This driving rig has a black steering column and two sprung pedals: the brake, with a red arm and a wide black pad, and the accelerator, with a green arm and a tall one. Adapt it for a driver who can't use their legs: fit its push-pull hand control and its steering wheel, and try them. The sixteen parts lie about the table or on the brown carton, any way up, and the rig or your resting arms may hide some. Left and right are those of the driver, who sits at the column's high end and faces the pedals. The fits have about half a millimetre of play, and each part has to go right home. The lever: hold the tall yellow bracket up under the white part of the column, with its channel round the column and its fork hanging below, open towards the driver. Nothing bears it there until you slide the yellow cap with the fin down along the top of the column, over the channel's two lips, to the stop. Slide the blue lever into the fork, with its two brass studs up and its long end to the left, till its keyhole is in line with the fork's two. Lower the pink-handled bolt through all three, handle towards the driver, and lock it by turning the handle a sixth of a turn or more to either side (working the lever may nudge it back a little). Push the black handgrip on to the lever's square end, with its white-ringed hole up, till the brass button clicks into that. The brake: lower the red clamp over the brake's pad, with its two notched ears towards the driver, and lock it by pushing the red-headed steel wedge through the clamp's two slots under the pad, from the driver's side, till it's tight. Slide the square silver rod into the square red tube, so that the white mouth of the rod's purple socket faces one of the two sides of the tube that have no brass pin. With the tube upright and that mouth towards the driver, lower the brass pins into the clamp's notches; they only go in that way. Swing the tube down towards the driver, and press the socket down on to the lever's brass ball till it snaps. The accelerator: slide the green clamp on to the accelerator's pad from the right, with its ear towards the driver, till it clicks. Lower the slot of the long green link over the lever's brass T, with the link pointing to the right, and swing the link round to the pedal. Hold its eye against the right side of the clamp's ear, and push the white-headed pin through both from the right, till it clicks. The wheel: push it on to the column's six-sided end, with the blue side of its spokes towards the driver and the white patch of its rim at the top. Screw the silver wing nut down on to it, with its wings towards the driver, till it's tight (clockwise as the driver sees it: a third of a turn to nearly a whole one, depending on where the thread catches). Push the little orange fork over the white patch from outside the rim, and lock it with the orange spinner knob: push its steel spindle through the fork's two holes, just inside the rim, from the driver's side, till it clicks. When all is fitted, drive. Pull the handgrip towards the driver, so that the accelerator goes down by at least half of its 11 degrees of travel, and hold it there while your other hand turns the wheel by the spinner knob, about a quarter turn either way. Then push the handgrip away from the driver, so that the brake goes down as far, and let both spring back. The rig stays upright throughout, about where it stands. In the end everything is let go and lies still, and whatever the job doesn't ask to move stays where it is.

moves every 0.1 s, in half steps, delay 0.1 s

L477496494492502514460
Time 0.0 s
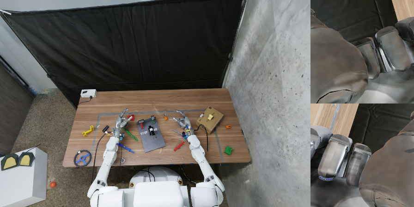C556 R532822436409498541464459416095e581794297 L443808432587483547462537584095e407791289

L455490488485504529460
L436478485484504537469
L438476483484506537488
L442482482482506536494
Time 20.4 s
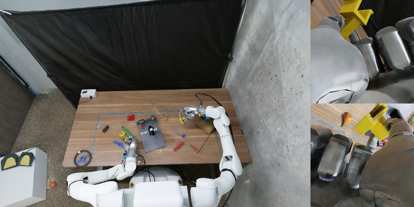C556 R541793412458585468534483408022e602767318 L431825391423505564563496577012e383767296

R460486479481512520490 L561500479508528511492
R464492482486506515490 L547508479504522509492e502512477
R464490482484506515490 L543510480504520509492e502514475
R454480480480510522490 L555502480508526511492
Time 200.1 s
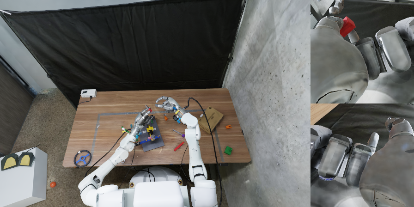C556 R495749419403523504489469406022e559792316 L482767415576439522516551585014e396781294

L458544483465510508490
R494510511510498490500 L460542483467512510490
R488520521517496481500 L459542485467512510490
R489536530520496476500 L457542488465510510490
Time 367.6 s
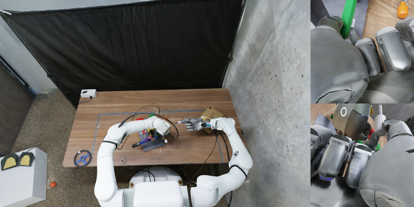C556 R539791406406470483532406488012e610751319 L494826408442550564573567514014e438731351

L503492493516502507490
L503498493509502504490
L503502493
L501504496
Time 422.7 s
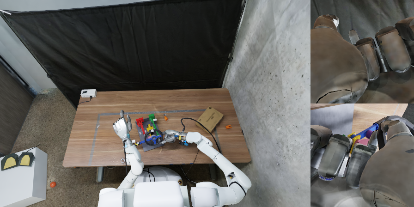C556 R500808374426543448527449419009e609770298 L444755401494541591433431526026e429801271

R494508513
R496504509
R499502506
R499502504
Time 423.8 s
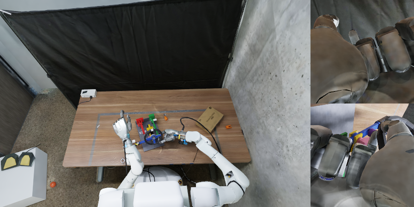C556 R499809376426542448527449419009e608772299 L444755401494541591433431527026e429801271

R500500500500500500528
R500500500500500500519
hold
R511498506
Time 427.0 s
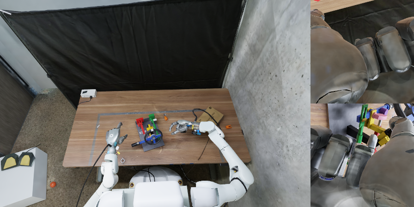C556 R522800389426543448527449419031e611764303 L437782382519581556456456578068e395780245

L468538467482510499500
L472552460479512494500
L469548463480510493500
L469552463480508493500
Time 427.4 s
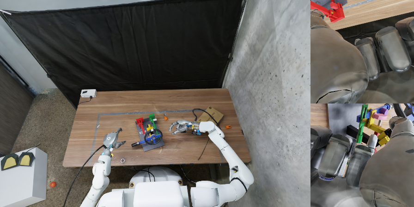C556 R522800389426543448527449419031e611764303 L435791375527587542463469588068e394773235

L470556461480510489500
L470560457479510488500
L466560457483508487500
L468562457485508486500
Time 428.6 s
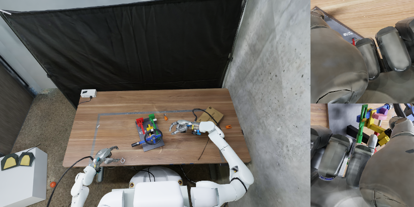C556 R522800389426543448527449419031e611764303 L424820353555582515476499597068e397767224

L480564457497502484500
L486546468498500488500
L487538474501500492500
L492530477504502491500
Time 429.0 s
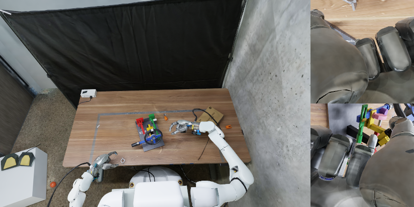C556 R522800389426543448527449419031e611764303 L421829347562577514477501597068e398768223

L490534477502500491500
L490528481501500494500
L495522485501500494500
L496516489
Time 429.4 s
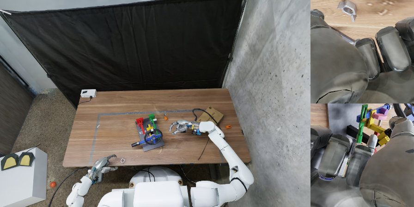C556 R522800389426543448527449419031e611764303 L419835343566573515478500597068e399770224

L496514491
L497512492501500496500
L498514490
L498514490501500496500
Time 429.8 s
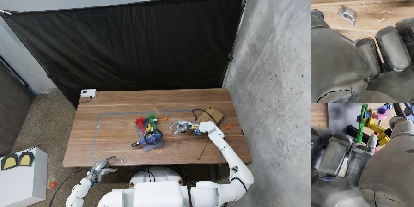C556 R522800389426543448527449419031e611764303 L418837341568572515478500597068e399771225

L499508494
L499506496
hold
hold
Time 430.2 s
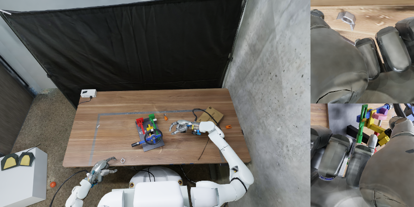C556 R522800389426543448527449419031e611764303 L418838340569571516478500597068e399772226

hold
L514508520500502500496
L524514540
L527516548
L524514542500504502500
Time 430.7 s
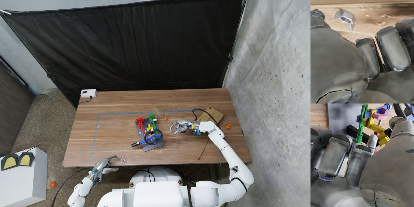C556 R522800389426543448527449419031e611764303 L420841344569571515478500598067e399774229

L520512533
L518512521
L516516511
L515516505
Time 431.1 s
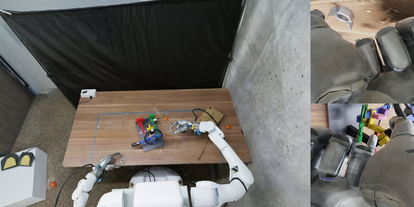C556 R522800389426543448527449419031e611764303 L424843350569571514480500598067e399777233

L513512504
L509508502
L507508503
L509510502
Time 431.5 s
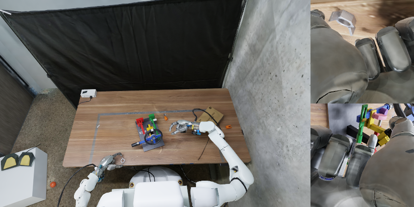C556 R522800389426543448527449419031e611764303 L426845350569571514480500598067e400778234

L511512502
L506510501
L502504502
hold
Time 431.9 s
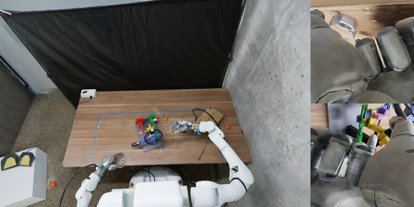C556 R522800389426543448527449419031e611764303 L428847351569571514480500598067e401779234

hold
hold
L500500500500500500460
L500500500500500500460
L502500500500500500460
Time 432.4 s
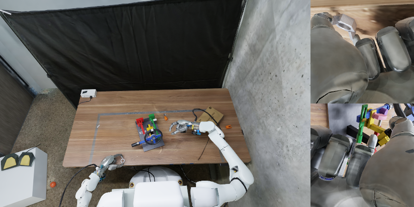C556 R522800389426543448527449419031e611764303 L428847351569571514480500598044e401779234

L502500500500500500460
L500500500500500500460
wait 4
L500472500
L502442500
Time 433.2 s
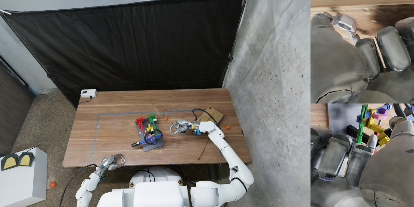C556 R522800389426543448527449419031e611764303 L428846351569571514480500598043e401779234

L514410508505502503490
L525398516505506507490
L538392521506508511490
L542392527508508513490
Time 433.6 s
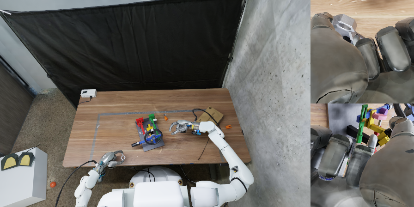C556 R522800389426543448527449419031e611764303 L431830353567573514481498598043e400775229

L548392528510508512490
L548394528510510512490
L550394529513510514490
L553394533515510514490
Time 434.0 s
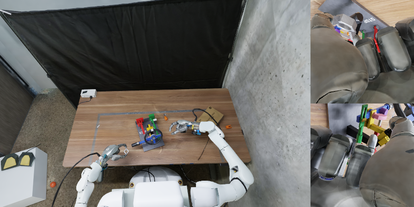C556 R522800389426543448527449419031e611764303 L440811358562577514487492599043e397772229

L557396534517510515490
L559398534519510517490
L572412536526512520490
L582428536532514521490
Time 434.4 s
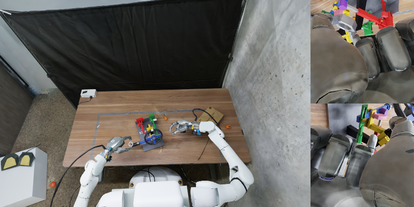C556 R522800389426543448527449419031e611764303 L451792365553582520495480598043e394773236

L587436529533516516490
L586436523533514514490e478502555
L582442515535514512490e482500546
L583450507535514512490
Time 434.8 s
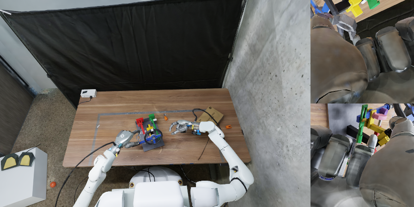C556 R522800389426543448527449419031e611764303 L466780371545582535506458590043e390774245

L577482500534512510490
L576504494536512506490
L570536481531514502490
L557550479527512501490
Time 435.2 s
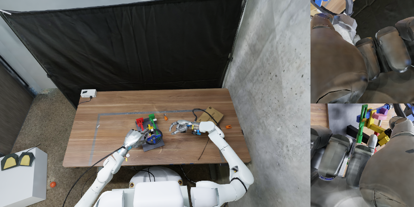C556 R522800389426543448527449419031e611764303 L480776372543573553516436575043e390776249

L541550482518508501490
L532542484512504500490
L524534487510504500490
L520532488508504499490
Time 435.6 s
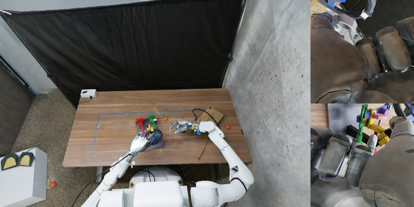C556 R522800389426543448527449419031e611764303 L487783369545565561521426563043e393778247

L515526491506502499490
L513520494506502499490
L511516494506502499490
L509516496504502499490
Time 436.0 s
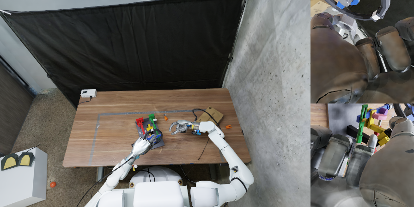C556 R522800389426543448527449419031e611764303 L490787368547561564521422559043e395780246

L509516496504502499490
L508514497506502501490
L506512497
L504506497
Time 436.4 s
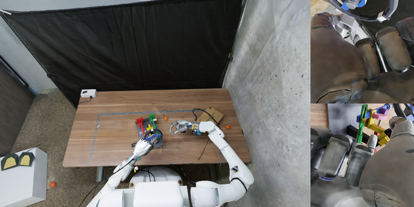C556 R522800389426543448527449419031e611764303 L492790367547559566522420556043e396781246

hold
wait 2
L499504506
L498506511
L496508513
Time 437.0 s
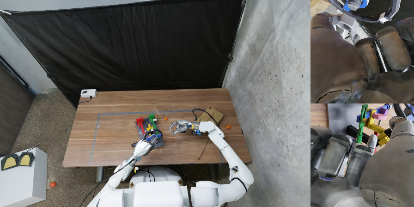C556 R522800389426543448527449419031e611764303 L492791367547559566522420556043e396781246

L496508513
L497508515500498500490
L497508515
L498504509
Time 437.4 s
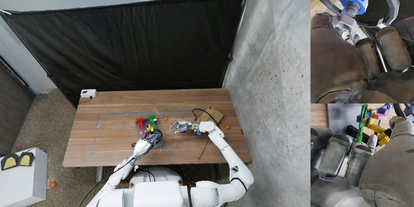C556 R522800389426543448527449419031e611764303 L491792370547559566522420556043e396782248

L497502505
hold
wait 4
L499502504
L497504507
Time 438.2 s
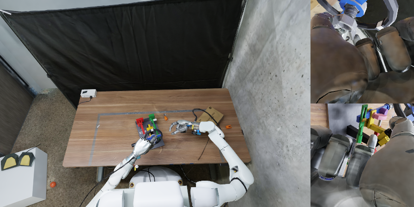C556 R522800389426543448527449419031e611764303 L491793370547559566522420556043e397783248

L497504507
L499504504
L501502504
L501502504
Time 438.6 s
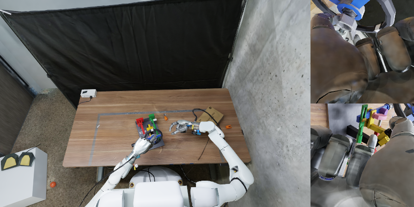C556 R522800389426543448527449419031e611764303 L490793372546559566522420556043e397783249

L501504504
L499504506
L499504506
L499504506
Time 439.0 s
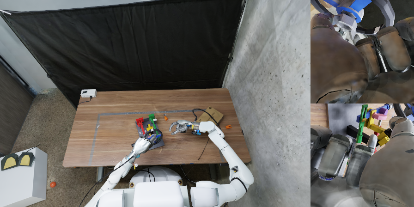C556 R522800389426543448527449419031e611764303 L490794373546559566522420556043e397783250

L499504504
L501502504
hold
L500500500
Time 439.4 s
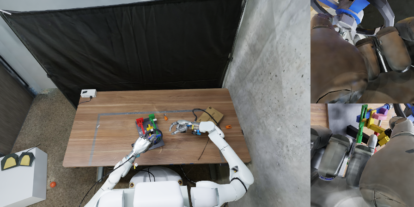C556 R522800389426543448527449419031e611764303 L490794373547559566522420555043e397783251

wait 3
L500500502496504509490
L500500502493508516490
L500498502493514526490
L498498502492518532490
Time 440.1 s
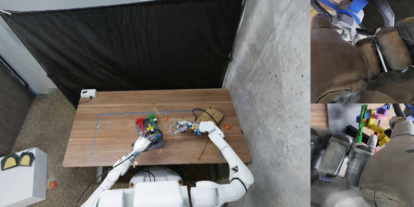C556 R522800389426543448527449419031e611764303 L490794374545564562529424558043e394782254

L499498504492522536490
L499498504492522536490
L499498504492520536490
L499498504492520536490
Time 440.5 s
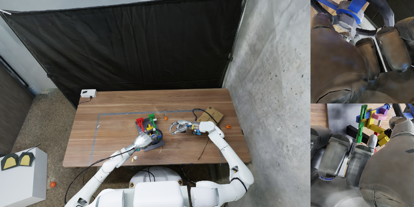C556 R522800389426543448527449419031e611764303 L490794374537578551552437557043e386776267

L499498504492522534490
L501498504492522534490
L501498506492522536490
L501498506492522536490
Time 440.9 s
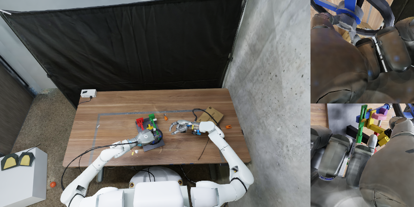C556 R522800389426543448527449419031e611764303 L490794374525588541572455553043e383770283

L501498506492522534490
L501498504490522534490
L501498504490522534490
L501498506492522534490
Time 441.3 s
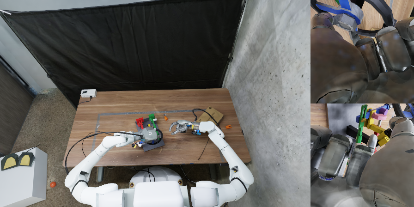C556 R522800389426543448527449419031e611764303 L490793374509595531587478544043e385765302

L503500506492522534490
L503500506492522534490
L503500506492522534490
L503500506490522534490
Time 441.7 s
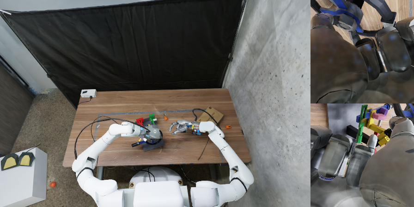C556 R522800389426543448527449419031e611764303 L491793375491597524595501532043e393759320

L503500504496514521490e526452554
L501500504499506508490e504470522
hold
hold
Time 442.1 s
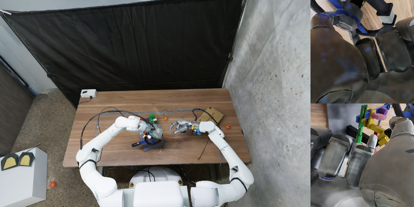C556 R522800389426543448527449419031e611764303 L491793375481596522596513524043e398753329

hold
hold
hold
L498502500500500500528
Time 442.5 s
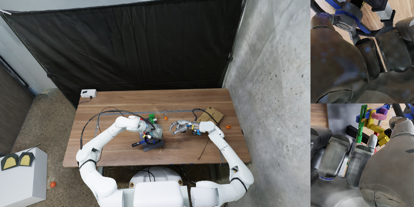C556 R522800389426543448527449419031e611764303 L491793375481596522596514524043e398752329

L500502500500500500528
L500502500500500500524
L500500498500500500505e494486501
L503488495e491476504
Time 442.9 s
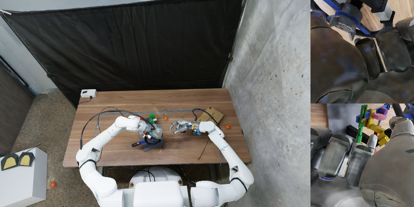C556 R522800389426543448527449419032e611764303 L491794375481596522596514524065e397752330

L505474495
L510456490
L512448488
L511464492e494462509
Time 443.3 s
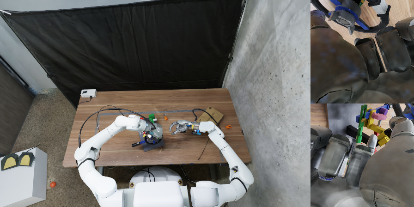C556 R522800389426543448527449419032e611764303 L491789374480596521596514524065e396748331

L508482499e493472505
hold
hold
hold
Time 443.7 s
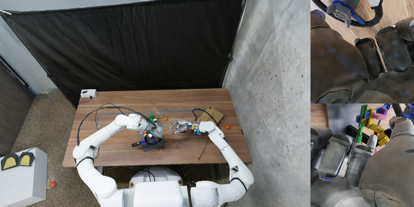C556 R522800389426543448527449419032e611764303 L492785373481596522596514524065e396744332

hold
R521488516 L520502507500500500483
R540478531 L533504514500500500483
R548474540 L537504516500500500493
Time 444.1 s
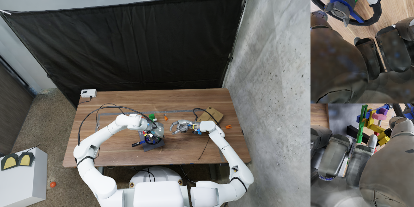C556 R524799391426542448528448419032e611764304 L494785374481596522596514524055e397743333

R529482527 L523502512e511480514
R524486520 L518502511e506474513
R523486516 L513500514
R524486518 L514500512
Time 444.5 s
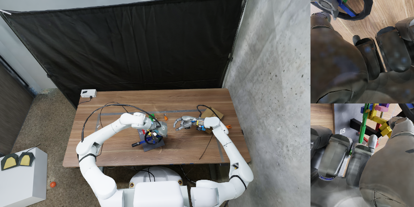C556 R530795396426542448527448419032e611762307 L499786376481596522596514524050e400742336

R519488515 L516502509
R514490510 L514502508
R514492510 L511502506e503486508
R514492508 L509500506e503482506
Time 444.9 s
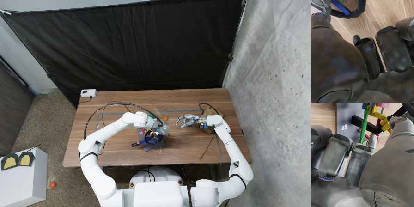C556 R534793398426542448527448419032e611761308 L502786377481596522596514524050e403741338

R512494508 L506500509
R512494508 L506500509
R509496506 L507502505
R505498505 L505500503
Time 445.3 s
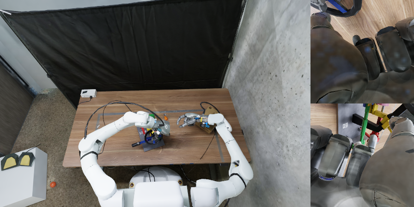C556 R536791399426542448527449419032e611760309 L503786378481596522596514524050e403739339

hold
hold
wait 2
L499510504
L497518507
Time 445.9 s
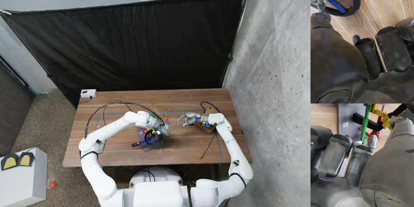C556 R537791400426542448527449419032e611760310 L504786379481596522596514524050e404739339

L495524505
L494524503498500498500
L496524499
L497526494
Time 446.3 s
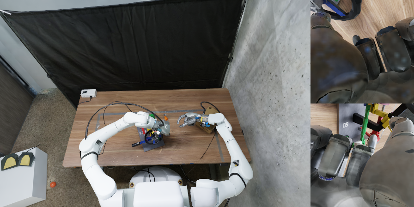C556 R537791400426542448527449419032e611760310 L504790380481596522596513524050e404741338

L500524490
L501524486
L499522486
L495522485
